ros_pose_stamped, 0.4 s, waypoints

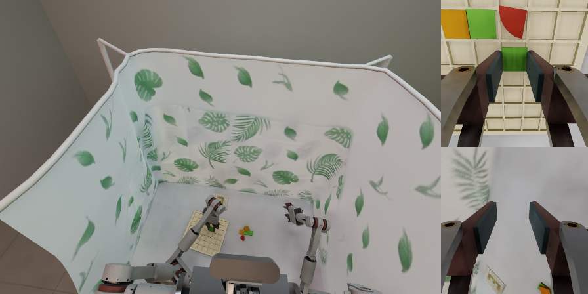R 542 -296 118, 59 6 -81, -78 -20 -59, 36. L 445 126 27, -1 -1 -100, -23 -97 1, 25. Camera -118 50 1300, 69 4 -72, 7 -100 1
right_pose: {position: {x: 0.5418, y: -0.2958, z: 0.1183}, orientation: {x: -0.742, y: 0.594, z: -0.221, w: 0.220}}
right_gripper: {position: 0.0365}
left_pose: {position: {x: 0.4454, y: 0.1256, z: 0.0268}, orientation: {x: 0.993, y: -0.114, z: -0.003, w: 0.005}}
left_gripper: {position: 0.0248}

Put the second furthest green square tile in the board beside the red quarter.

right_gripper: {position: 0.0381}
left_pose: {position: {x: 0.4477, y: 0.1275, z: 0.0233}, orientation: {x: 0.993, y: -0.117, z: -0.002, w: 0.004}}
left_gripper: {position: 0.0175}
